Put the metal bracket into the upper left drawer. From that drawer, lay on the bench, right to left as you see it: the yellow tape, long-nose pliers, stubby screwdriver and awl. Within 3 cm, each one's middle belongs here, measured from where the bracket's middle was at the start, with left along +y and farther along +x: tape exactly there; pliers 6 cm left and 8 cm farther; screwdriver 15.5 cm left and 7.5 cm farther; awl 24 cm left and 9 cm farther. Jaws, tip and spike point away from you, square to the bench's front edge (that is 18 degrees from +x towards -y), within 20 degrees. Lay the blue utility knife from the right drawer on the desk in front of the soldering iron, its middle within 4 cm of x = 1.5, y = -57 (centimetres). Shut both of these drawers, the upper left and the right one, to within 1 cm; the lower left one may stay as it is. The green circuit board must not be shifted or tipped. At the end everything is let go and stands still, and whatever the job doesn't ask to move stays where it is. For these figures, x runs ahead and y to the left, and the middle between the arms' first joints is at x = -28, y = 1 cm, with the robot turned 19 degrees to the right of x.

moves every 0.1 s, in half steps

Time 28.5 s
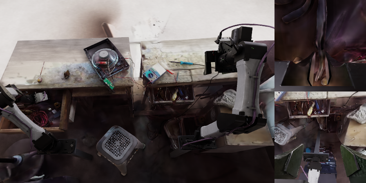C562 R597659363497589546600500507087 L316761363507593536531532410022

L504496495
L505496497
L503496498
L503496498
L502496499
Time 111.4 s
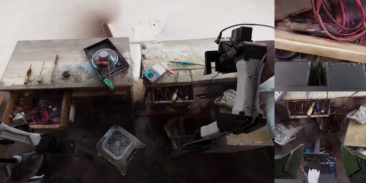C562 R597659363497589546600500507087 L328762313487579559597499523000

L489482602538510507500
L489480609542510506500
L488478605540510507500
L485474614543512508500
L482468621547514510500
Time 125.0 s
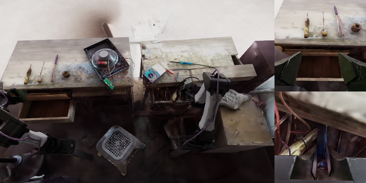C562 R585763390466558574591501541021 L329700355494525597600499507086

hold
hold
hold
R501486494493500500490
R501470494488500500490
R501460494487500501490
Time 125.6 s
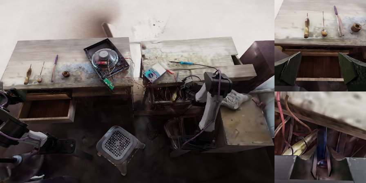C562 R585759391466559573591501541021 L329700355494525597600499507086

R501464490487500501490
R499492484486500500490
R497500488491498501490
R498502497
hold
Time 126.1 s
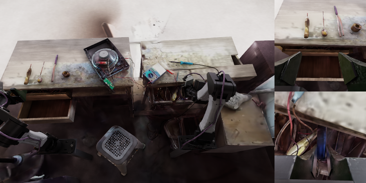C562 R585756389467563570591504540021 L329700355494525597600499507086

R499500479487500501490
R501498461474500504490
R507488436463504505490
R511486417452506507490
R511492431462506508490
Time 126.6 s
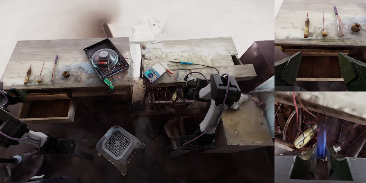C562 R586753381467573560592511537021 L329700355494525597600499507086

R513492430464506506490
R513488428465508508490
R513484416460510509490
R514484410459510510490
R507462429474508507490
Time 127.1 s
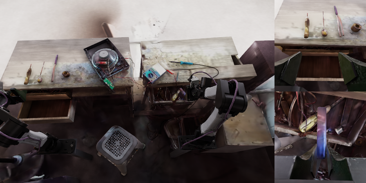C562 R589747371468581550594519529021 L329700355494525597600499507086

R500436452490506504490
R497406481509504499490
R498392494519504497490
R505414518520504494490
R510440538518504495490
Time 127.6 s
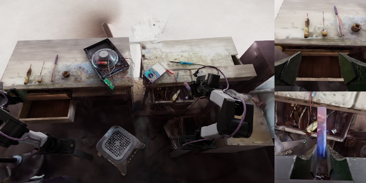C562 R590727372471573562595512529021 L329700355494525597600499507086

R518478562514504496490
R523490585516504495490
R528498603520504494490
R523496585518504495490
R526492593522504493490
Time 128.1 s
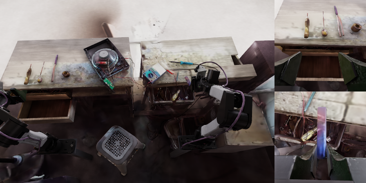C562 R593726382474570567596508528021 L329700355494526597600499507086

R525488603525502494490
R530492618526502493490
R526494597525502494490
R525492591525502494490
R524492589525502494490
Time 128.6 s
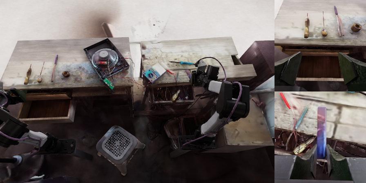C562 R596726396476564573596504529021 L329700355494526597600499507086

R521492577520502494490
R518492558516502495490
R514492536511502495490
R512494533508502497490
R512496530508502497490
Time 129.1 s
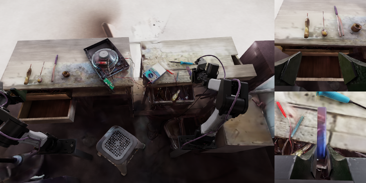C562 R597726401477560576596501528021 L329700355494526597600499507086

R511496529508502497490
R509522525503502498490
R506540517
R506550513498500501490
R503536508
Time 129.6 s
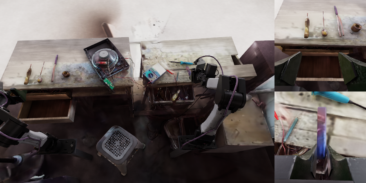C562 R598732404477561576596501528021 L329700355494526597600499507086

R503526508
R504520510
R503518508500500500490
R501512502500500500530
R502506499498500501530
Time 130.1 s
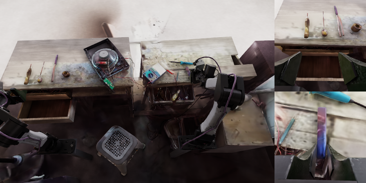C562 R598734406478560577596500528024 L329700355494526597600499507086

R501504497498500501526
R500506496
R501494497500500500500
R501484502503500501500
R503484501
R501484502
R503484501
R501484502
R501484502
R500484500
R502486499
R502486499
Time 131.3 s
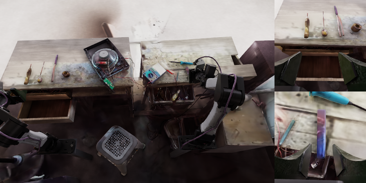C562 R599733407478558578596499528050 L329700355494526597600499507086

R502490499
hold
R498504497
R497504495
R497504495
R497504495
R497504495
R498504497
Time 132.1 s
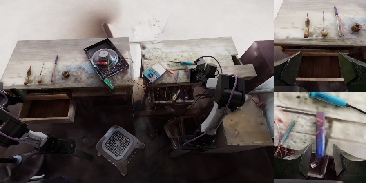C562 R599732407478558578596499527050 L329700355494526597600499507086

R496504498
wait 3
R499480503506500498500
R500458504511500498500
R502414511521500496500
R501384513529500493500
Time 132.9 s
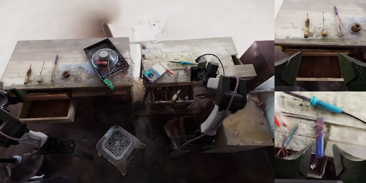C562 R599723408478552582596496527050 L329700355494526597600499507086

R490400485525504494495
R478432457517508496495
R466486429504514500488
R464516421498518501491
R467526422497520502494
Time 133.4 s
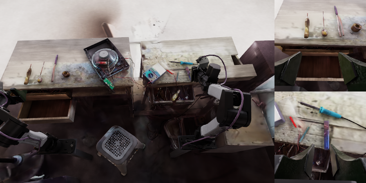C562 R593712397480546587597495525037 L329700355494526597600499507086

R488516451500518500500
R488510455503520498491
R482514452503522498491
R468522435502522499495
R465526437502524499493
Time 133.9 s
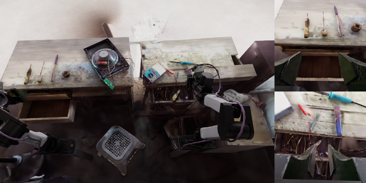C562 R586715386484548586598497520028 L329700355494526597600499507086

R467526445504526500493
R467530448504526500500
R467534455506528498494
R466534462509530499494
R464534466512530500500
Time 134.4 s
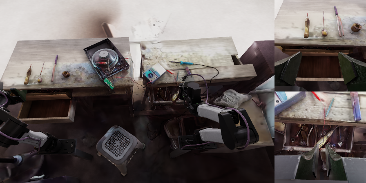C562 R572723373489550586599498514016 L329700355494526597600499507086

R485526481509528499500
R488528481509530499495
R482530479510530501495
R464542466509528499500
R483534473509524499500
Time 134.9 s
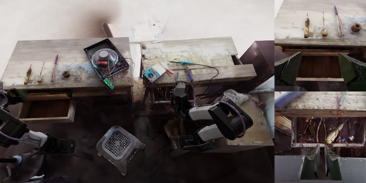C562 R561730366494550586600498509011 L329700355494526597600499507086

R489528479512528500500
R485530476513530501500
R467542467510528501500
R482526479510526501500
R486524492517528504489
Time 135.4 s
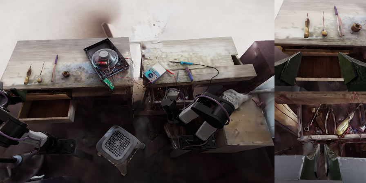C562 R552738360499550587600498502007 L329700355494526597600499507086

R482534495520528502489
R479552485518526498500
R482558490523524499500
R491558501530526502500
R499564506532524501500
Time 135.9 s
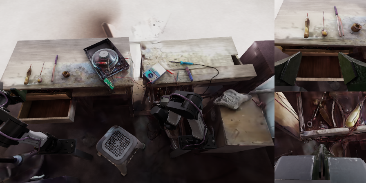C562 R546753356507545589600496494000 L329700355494526597600499507086

R502558511534522502500
R502544518535520503500
R507534519533518503500
R513514513527514502500
R518498517521512499500
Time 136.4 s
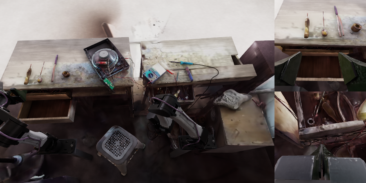C562 R542763359510534593599501488000 L329700355494526597600499507086

R521492522516510495500
R523494518511510491500
R531500516508508486500
R536504512504508483500
R535506511504506483500
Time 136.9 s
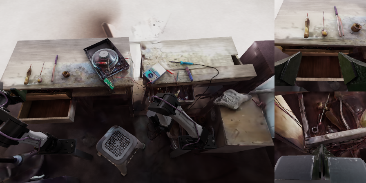C562 R541761364511530595599505487000 L329700355494526597600499507086

R533510510502506485500
R530508509501506487500
R527506513504508491500
R526504519505508492500
R526504519505508492500
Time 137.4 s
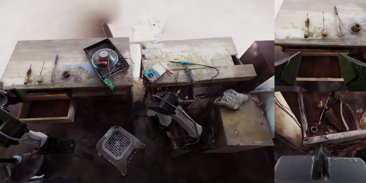C562 R541762364510531594599500490000 L329700355494526597600499507086

R525502517506510494500
R524498515508510497500
R523498514508512497500
R524498515508512497500
R524498515509512499500
R523498514509512499500
R523498514509512499500
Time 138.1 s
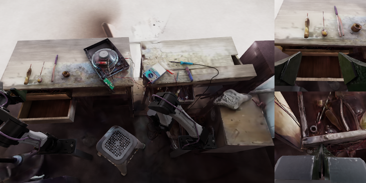C562 R541763364509532594600499490000 L329700355494526597600499507086

R523498514508512497500
R523494514508512497500
R518490513507510500500
R515490509506510498500
R516490506506510498500
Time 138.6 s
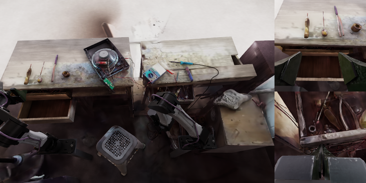C562 R542763365510531594599499489000 L329700355494526597600499507086

R516490506506508498500
R516490506506508498500
R516490506506510498500
R516490506506510498500
R516490506506510498500
R516490506506510498500
R516490506506510498500
R516490506506510498500
R515488516506510498500
R513486527506510498500
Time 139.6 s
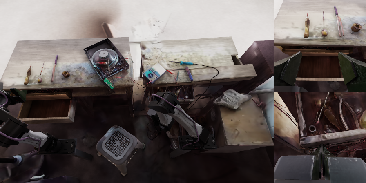C562 R542763366511531594599499489000 L329700355494526597600499507086

R511484543506510498500
R508482554506508498500
R507480560503506498500
R503480560503504498500
R498478560
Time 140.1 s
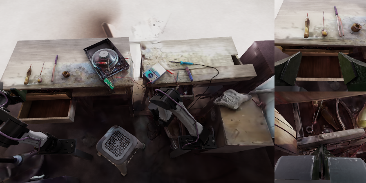C562 R543763375513530594599499486000 L329700355494526597600499507086

R492476562
R492476562
R489476561
R488474562
R483472563
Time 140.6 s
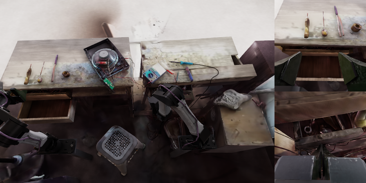C562 R543762385516530594599497484000 L329700355494526597600499507086

R480470565
R476466567
R475466566502496503500
R473464562503496505500
R474466552503494505500
